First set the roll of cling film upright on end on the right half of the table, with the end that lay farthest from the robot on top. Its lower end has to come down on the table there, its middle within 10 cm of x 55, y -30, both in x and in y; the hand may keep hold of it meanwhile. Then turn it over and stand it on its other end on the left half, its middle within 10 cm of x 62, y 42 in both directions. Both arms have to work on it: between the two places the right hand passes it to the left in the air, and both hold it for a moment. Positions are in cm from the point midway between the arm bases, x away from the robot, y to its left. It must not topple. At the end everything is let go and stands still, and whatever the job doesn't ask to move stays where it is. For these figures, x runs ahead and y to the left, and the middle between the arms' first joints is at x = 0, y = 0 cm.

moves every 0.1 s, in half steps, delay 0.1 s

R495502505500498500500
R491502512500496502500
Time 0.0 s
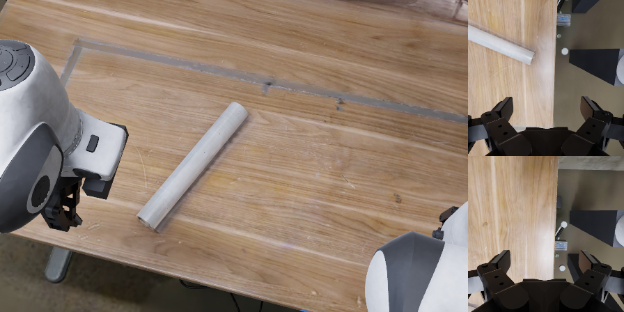C565 R567687288503600501477501403085e535601174 L444687319500600499477499403085e415601206

R478506530498490502500
R471510542497484505500
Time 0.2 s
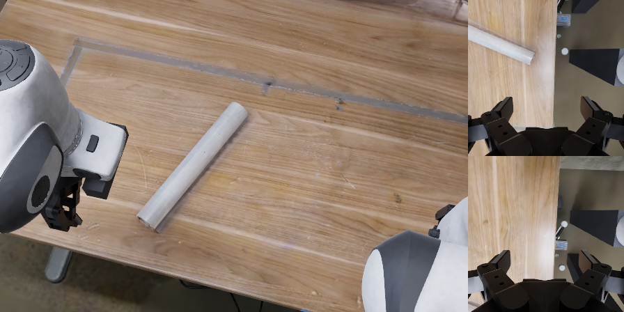C565 R565687290502600501479501402085e536601175 L444687319500600499477499403085e415601206

R454516560497478505500
R448518569497476507500
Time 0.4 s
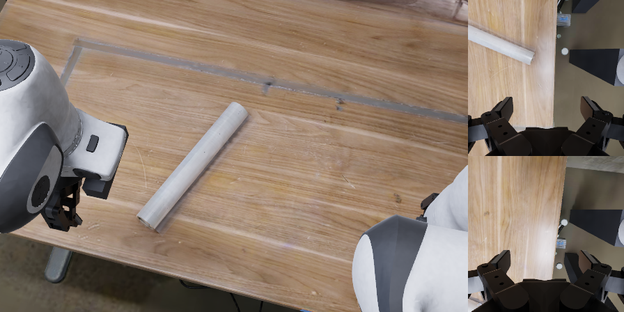C565 R561688295501600500486500401085e538599180 L444687319500600499477499403085e415601206

R437524582498472509500
R433528591496468509500
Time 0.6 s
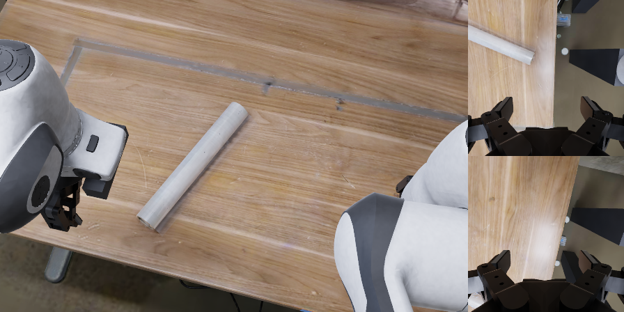C565 R555690302498600499496499400085e540596188 L444687319500600499477499403085e415601206

R430534596496468509500
R430534596496468509500
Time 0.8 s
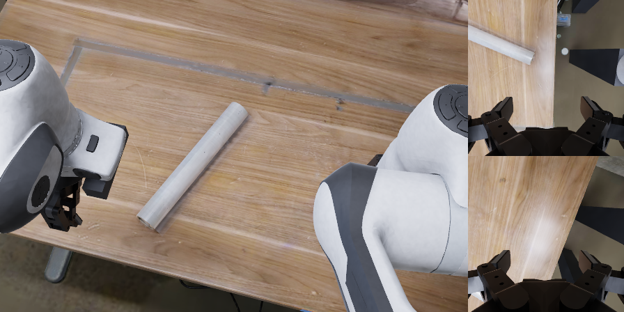C565 R548694312496600497509497400085e543594200 L444687319500600499477499403085e415601206

R431536594498468509500
R431540594496468509500
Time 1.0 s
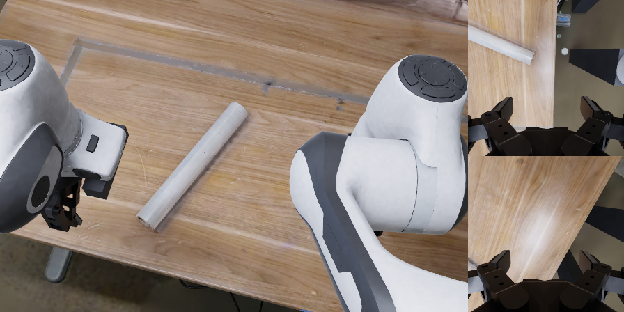C565 R540698321493600495521497402085e543593212 L444687319500600499477499403085e415601206

R429544594496468509500
R430546596496468509500
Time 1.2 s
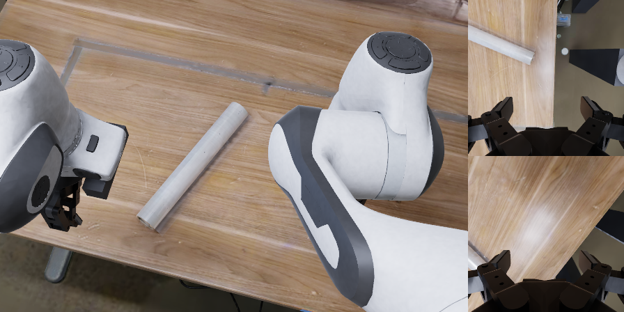C565 R532702331491599493533496406085e543595224 L444687319500600499477499403085e415601206

R432548596496468509500
R429550594496468509500
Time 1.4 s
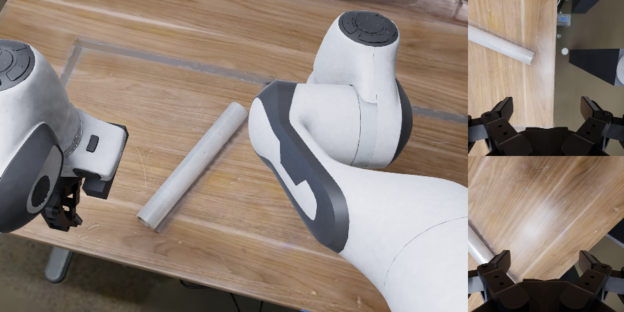C565 R525708341489599490545497411085e543598237 L444687319500600499477499403085e415601206

R432554596496468509500
R432556596495468507500
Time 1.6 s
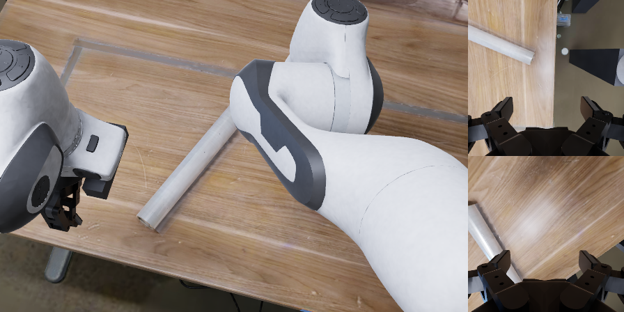C565 R517714350486598488556497417085e542604249 L444687319500600499477499403085e415601206

R433558593495468507500
R429560594495470507500
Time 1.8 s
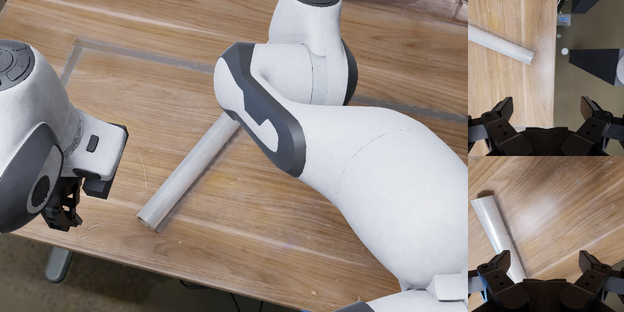C565 R510720360485598485566498425085e540612260 L444687319500600499477499403085e415601206

R439556586497476505500
R446552578497478503500
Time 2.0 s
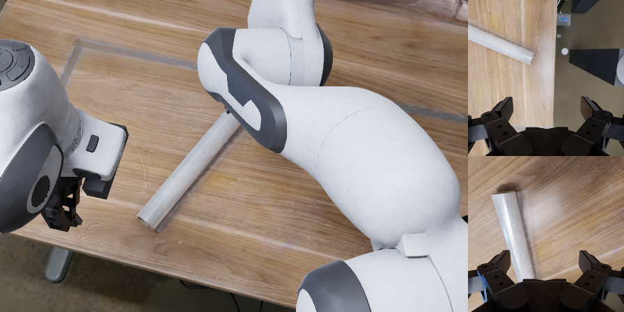C565 R503727369484597482573499432085e538623271 L444687319500600499477499403085e415601206

R457540561497484503500
R466534551497490503500
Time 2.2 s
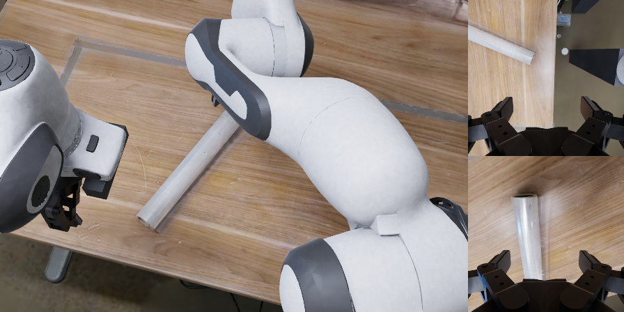C565 R497732376485597480578500438085e535633278 L444687319500600499477499403085e415601206

R483520533
R488512521
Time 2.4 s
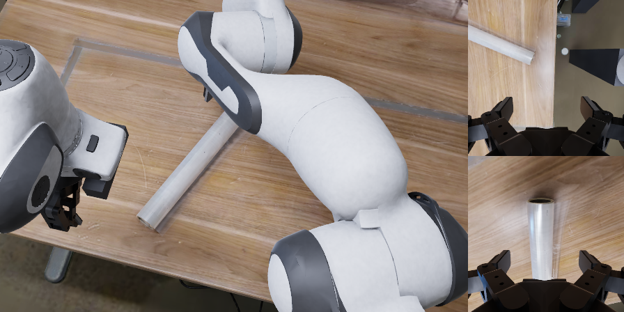C565 R494736381484596479580500440085e534642282 L444687319500600499477499403085e415601206

R494502508
hold
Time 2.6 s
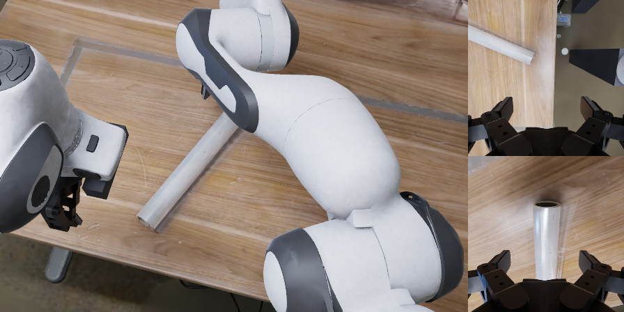C565 R493737383484596479580500440085e533645284 L444687319500600499477499403085e415601206

hold
hold
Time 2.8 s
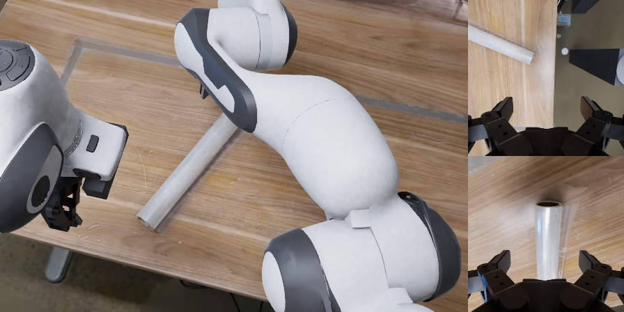C565 R492737383484596479580500440085e533645284 L444687319500600499477499403085e415601206

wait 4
R497514495
R493528487
R486550474
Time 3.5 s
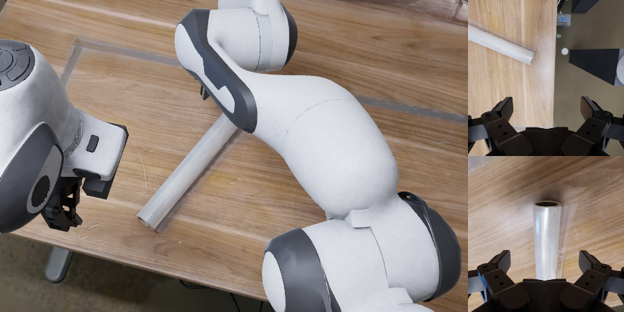C565 R492738382484596478580500440085e533645284 L444687319500600499477499403085e415601206

R480562468
R481560471
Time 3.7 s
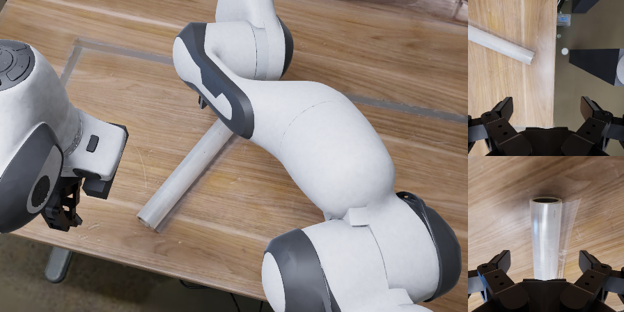C565 R491744379484596478580499440085e532645283 L444687319500600499477499403085e415601206

R485556481
R494536491
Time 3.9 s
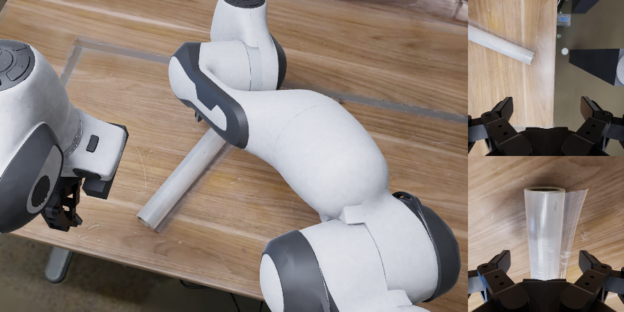C565 R489750376485596478580499440085e532645283 L444687319500600499477499403085e415601206

R497524495
R498508498
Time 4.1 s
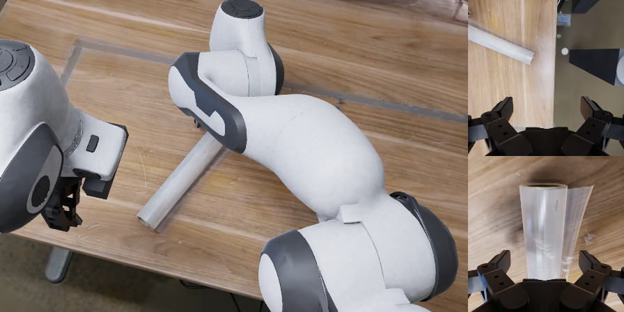C565 R489754375485596478580499440085e532645283 L444687319500600499477499403085e415601206

R498500500
hold
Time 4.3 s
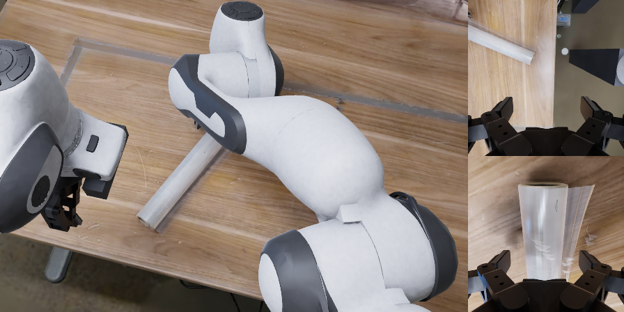C565 R488754375484596479580500440085e532645283 L444687319500600499477499403085e415601206

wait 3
R498500500502500500460
R498500500500500500460
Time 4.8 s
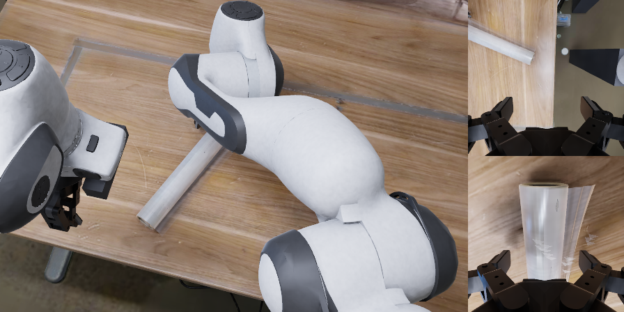C565 R488754375484596479580500440084e531645283 L444687319500600499477499403085e415601206

R500500500500500500460
R502500500500500500460
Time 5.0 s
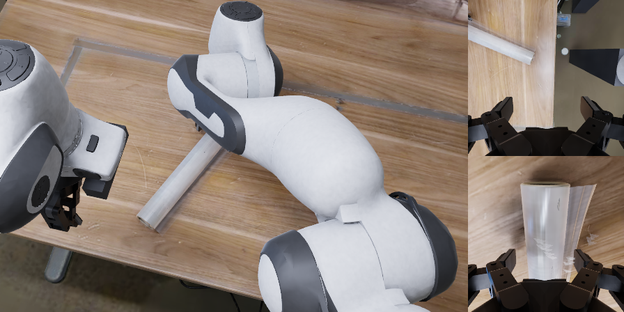C565 R488754375484597479580500440068e531645283 L444687319500600499477499403085e415601206

R502500502500500500460
R500500502500500500460
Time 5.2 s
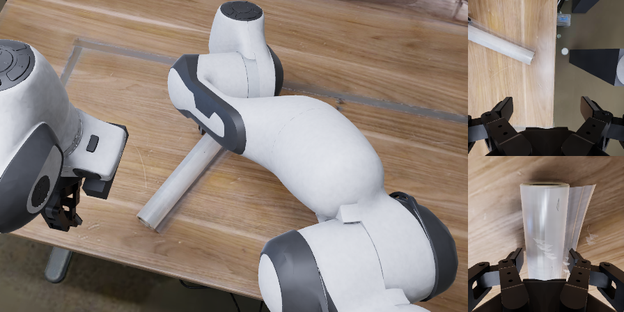C565 R488754375484597479580500440050e531645283 L444687319500600499477499403085e415601206

R500498502500500500460
R502500500500500500461
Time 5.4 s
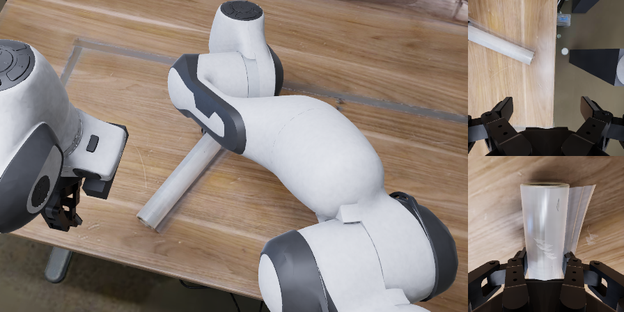C565 R488754375484597479580500440039e531645283 L444687319500600499477499403085e415601206

R502498500500500500462
R502494500500500500462
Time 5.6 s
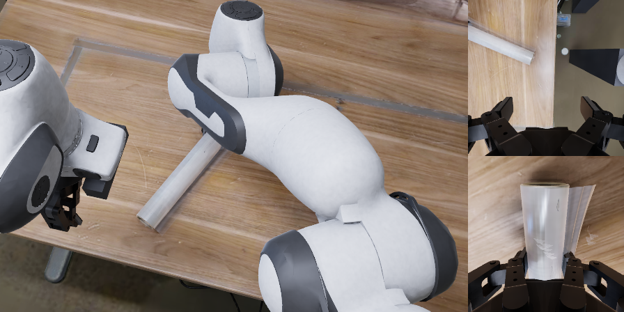C565 R488754375484597479580500440038e531645283 L444687319500600499477499403085e415601206

R511482495502502498490
R521470493503502493490
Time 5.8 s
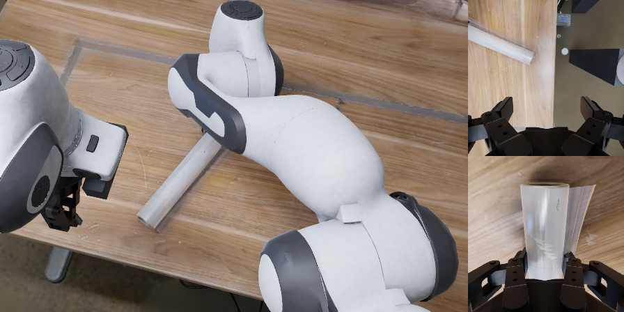C565 R488753375485597479580500440038e532644283 L444687319500600499477499403085e415601206

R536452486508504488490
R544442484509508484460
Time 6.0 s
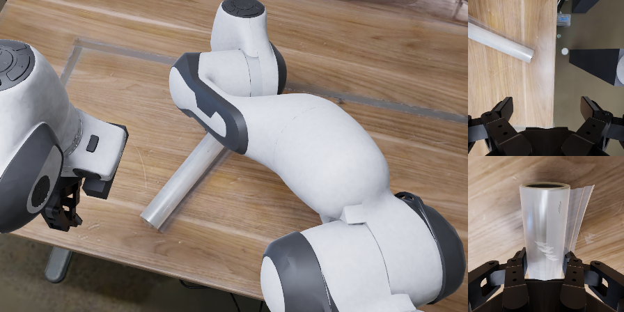C565 R491750375487597481579498439041e532640281 L444687319500600499477499403085e415601206

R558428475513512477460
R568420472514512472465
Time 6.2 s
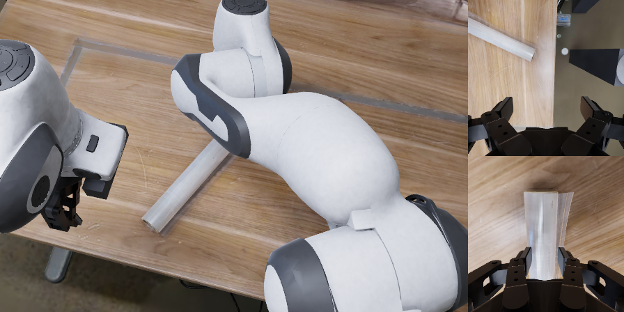C565 R496743373493599485577495436030e532632277 L444687319500600499477499403085e415601206

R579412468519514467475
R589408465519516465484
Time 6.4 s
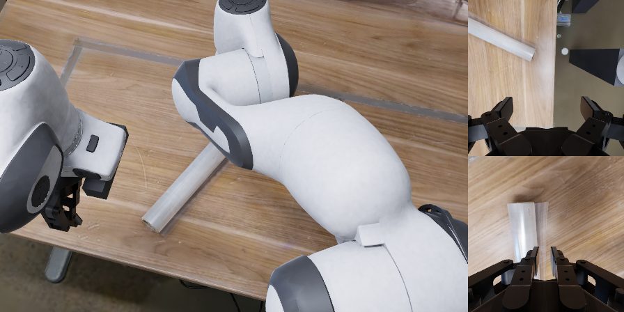C565 R504733370504600491573491432013e532623270 L444687319500600499477499403085e415601206

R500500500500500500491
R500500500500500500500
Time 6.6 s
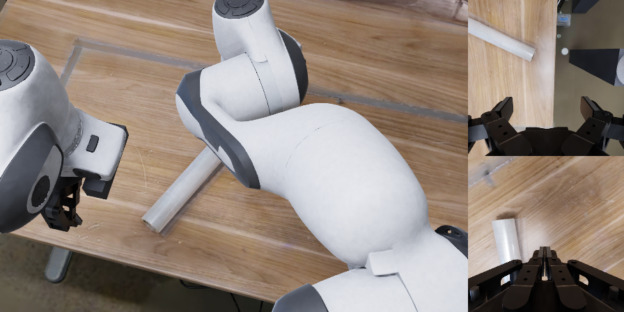C565 R511725367512599496569488429002e532617265 L444687319500600499477499403085e415601206

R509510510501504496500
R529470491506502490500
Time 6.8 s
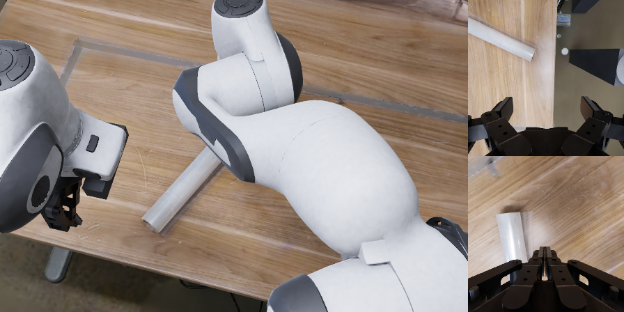C565 R510729369512599495569488429002e532618266 L444687319500600499477499403085e415601206

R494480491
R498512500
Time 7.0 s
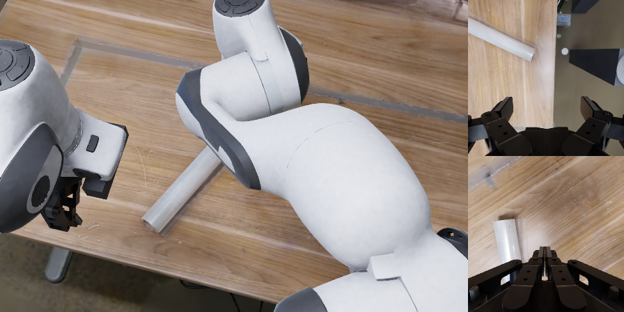C565 R511724368513599497569488428002e532616263 L444687319500600499477499403085e415601206

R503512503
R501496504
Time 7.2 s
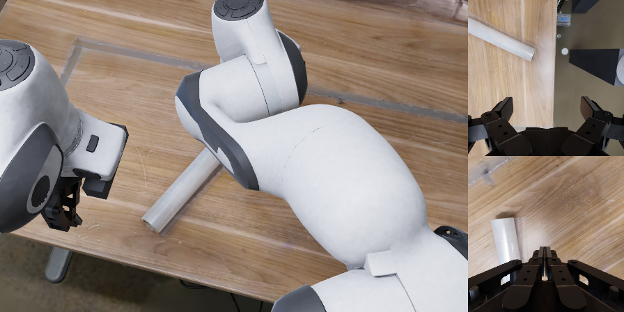C565 R511726368513599496569488428002e532616264 L444687319500600499477499403085e415601206

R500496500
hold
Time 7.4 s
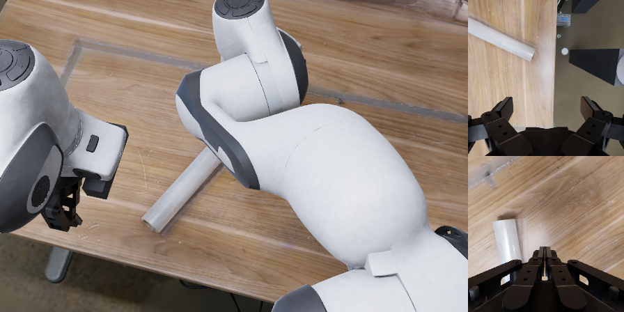C565 R511726368513599497569488428002e532616264 L444687319500600499477499403085e415601206

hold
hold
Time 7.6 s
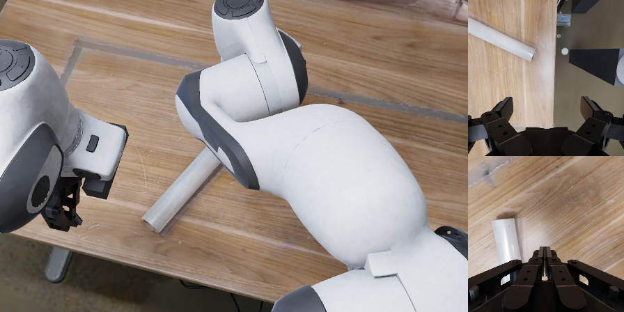C565 R511726368513599496569488428002e532616264 L444687319500600499477499403085e415601206

hold
R494506508495498507540
R484510512492496512540
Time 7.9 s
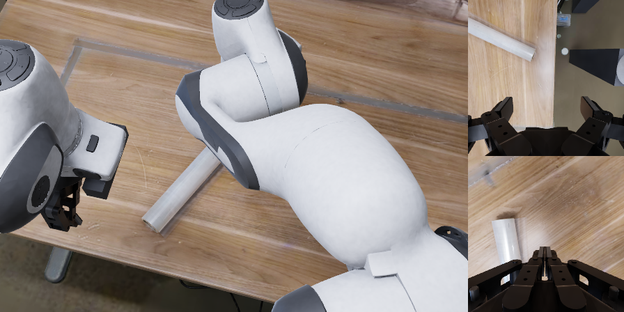C565 R511726368513599496569488428003e532617264 L444687319500600499477499403085e415601206

R469522526485494524540
R456528533479492534540
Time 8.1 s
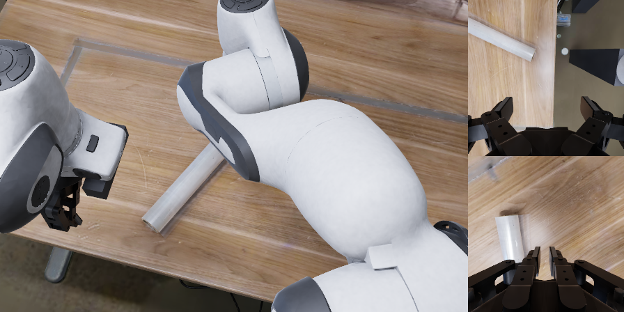C565 R509727369507599493571490430018e533619267 L444687319500600499477499403085e415601206

R452532540476492540540
R454530541476490538540
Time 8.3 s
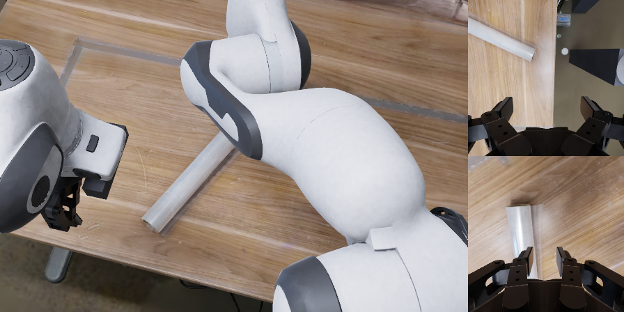C565 R504731373494599485574494433035e534626273 L444687319500600499477499403085e415601206

R463518529484492528540
R472510521489496517537
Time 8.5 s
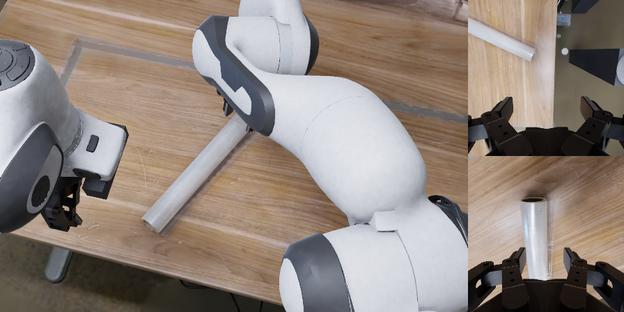C565 R500734376482596477576499436053e536635279 L444687319500600499477499403085e415601206

R487500507495498507528
R496496501498498502519
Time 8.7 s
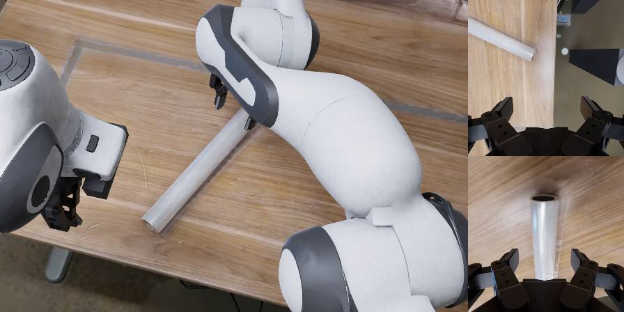C565 R497735378478594474577501436070e537641282 L444687319500600499477499403085e415601206

R502498500500500500511
hold
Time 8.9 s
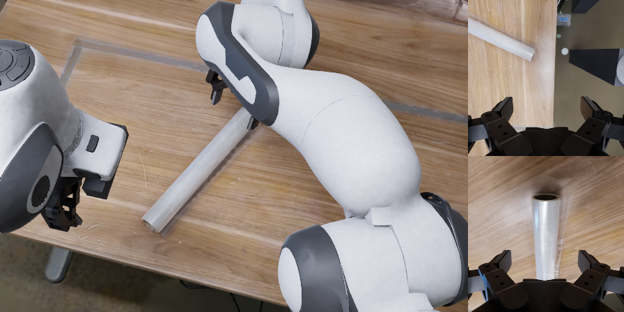C565 R497735378477594473577501437084e537642283 L444687319500600499477499403085e415601206

hold
hold
